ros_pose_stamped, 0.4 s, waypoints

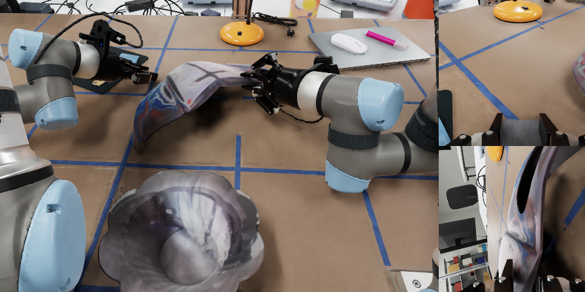R 507 -14 87, 67 66 -34, -33 -15 -93, 22. L 622 250 19, 61 -56 -56, -67 -74 0, 39. Camera -68 11 481, 68 5 -73, 6 -100 -1
right_pose: {position: {x: 0.5066, y: -0.0141, z: 0.0867}, orientation: {x: -0.735, y: 0.364, z: -0.189, w: 0.540}}
right_gripper: {position: 0.0219}
left_pose: {position: {x: 0.6224, y: 0.2499, z: 0.0187}, orientation: {x: 0.823, y: -0.318, z: 0.439, w: 0.171}}
left_gripper: {position: 0.0387}

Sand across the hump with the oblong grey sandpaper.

right_pose: {position: {x: 0.5059, y: -0.0150, z: 0.0848}, orientation: {x: -0.736, y: 0.366, z: -0.187, w: 0.538}}
right_gripper: {position: 0.0003}
left_pose: {position: {x: 0.6249, y: 0.2463, z: 0.0176}, orientation: {x: 0.823, y: -0.318, z: 0.439, w: 0.170}}
left_gripper: {position: 0.0537}
